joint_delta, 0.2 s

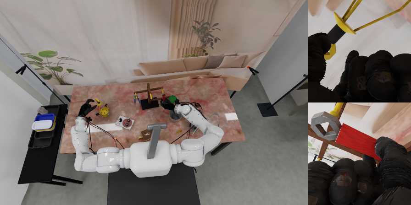R joints -53 -43 28 -75 -152 19 -31, 561 -148 165, 91 11 -41, 13 -99 1, 16, tips 17 -129 196, 10 -162 195, 8 -122 129, 21 -120 123, 32 -118 111. L joints 82 -45 -89 -59 -3 -37 -6, 536 446 233, 47 -88 -1, 88 47 0, 39, tips -13 116 191, -12 171 193, -1 122 125, 9 123 120, 18 125 101. Camera -197 -17 1426, 50 -3 -86, -9 -100 -2

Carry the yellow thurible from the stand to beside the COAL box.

R500500500500500500500484t500500500m500500500 L498498501501500499501503t500500500i500500500
